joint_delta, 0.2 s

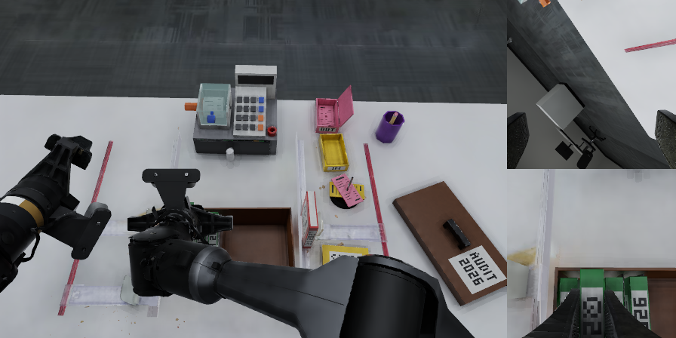R joints 69 119 -84 -44 52 93, 281 76 117, 55 2 -84, 1 -100 -2, 16. L joints -30 55 -37 51 35 55, 292 232 251, 83 5 -55, -49 55 -68, 92. Camera 13 -38 692, 54 0 -84, 0 -100 0

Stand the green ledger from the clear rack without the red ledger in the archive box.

R502505495500510500485 L500500500500500500501
